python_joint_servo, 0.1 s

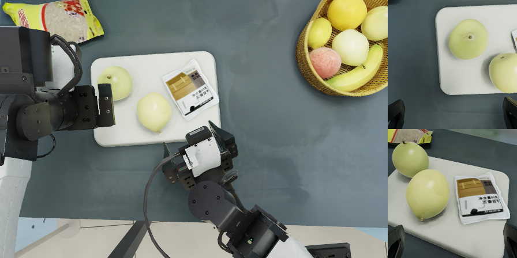R joints 48 84 33 19 22 15, 305 17 110, 80 33 -49, 37 -93 -2, 98. L joints -4 100 94 -70 0 -3, 374 206 181, 24 -1 -97, 0 -100 1, 98. Camera 270 20 703, 9 -2 -100, -7 -100 2
right.servo_j([0.845, 1.460, 0.576, 0.324, 0.392, 0.257])
right.gripper.move(0.098)
left.servo_j([-0.062, 1.749, 1.635, -1.213, 0.000, -0.061])
left.gripper.move(0.098)

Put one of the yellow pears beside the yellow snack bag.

right.servo_j([0.876, 1.566, 0.565, 0.554, 0.446, 0.227])
left.servo_j([-0.093, 1.843, 1.702, -1.183, -0.019, -0.099])
